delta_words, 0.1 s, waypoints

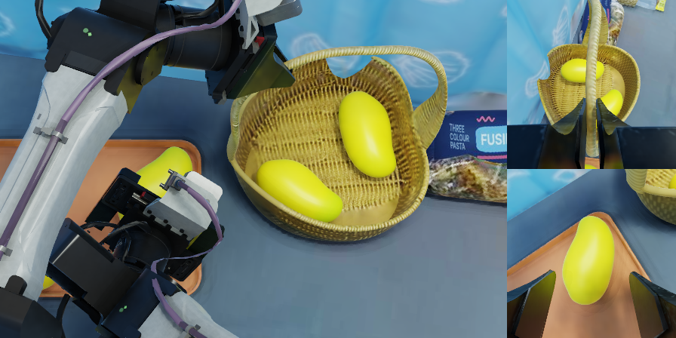R -114 965 297, 23 46 86, 83 37 -42, 80. L 32 793 389, 89 44 11, 18 -12 -98, 9. Camera 1047, 0 94 33, 100 0 0

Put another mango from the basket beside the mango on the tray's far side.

R right 33 up 65 away 4 tipaway 7 ccw 5 tipleft 4 close 9 L right 0 ccw 1 close 9
